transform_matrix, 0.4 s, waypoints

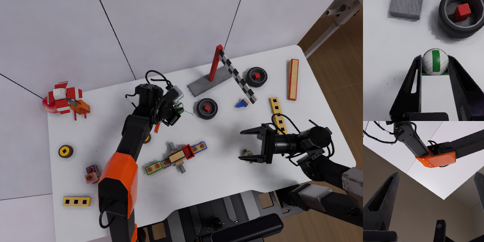R 223 -117 218, 23 97 -3, -81 18 -56, 79. L 434 31 116, 30 -65 -70, -91 -42 -1, 27. Camera 177 86 823, 27 -7 -96, -26 -97 0
right matrix: 0.536 -0.811 0.235 0.223 -0.152 0.181 0.972 -0.117 -0.830 -0.557 -0.026 0.218; gripper: 0.079
left matrix: 0.288 -0.909 0.301 0.434 -0.637 -0.417 -0.648 0.031 0.715 -0.005 -0.699 0.116; gripper: 0.027

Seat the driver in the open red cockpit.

right matrix: 0.538 -0.810 0.235 0.223 -0.151 0.181 0.972 -0.117 -0.829 -0.558 -0.025 0.218; gripper: 0.080
left matrix: 0.183 -0.965 0.187 0.321 -0.675 -0.262 -0.689 0.029 0.714 0.000 -0.700 0.150; gripper: 0.000
